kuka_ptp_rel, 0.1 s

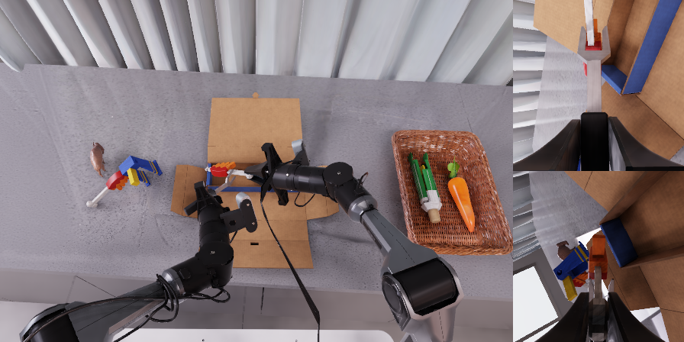R joints 21 109 -78 77 43 9, 408 7 114, 33 83 -45, -46 -27 -85, 11. L joints -54 93 -62 66 58 -24, 343 97 117, 84 18 -52, -46 -27 -84, 18. Camera -3 -10 854, 49 0 -87, 1 -100 0

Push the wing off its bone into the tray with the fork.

R: GRIP(0.0)
L: PTP_REL {A1 0.29, A2 0.58, A3 -0.55, A4 0.08, A5 -0.26, A6 0.06}
L: GRIP(0.0)
